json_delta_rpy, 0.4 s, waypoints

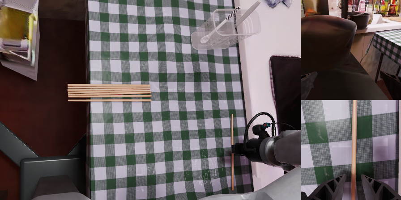R 110 -543 27, 0 0 -100, -11 -99 0, 19. L 244 398 178, 88 -37 -30, -38 -92 3, 83. Camera 150 14 857, 14 -32 -94, -6 -95 31

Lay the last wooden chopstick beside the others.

{"right": {"position": {"x": -2.6, "y": -0.9, "z": -12.1}, "rotation": {"roll": -0.2, "pitch": 0.1, "yaw": -0.1}, "grip": 0.25}}
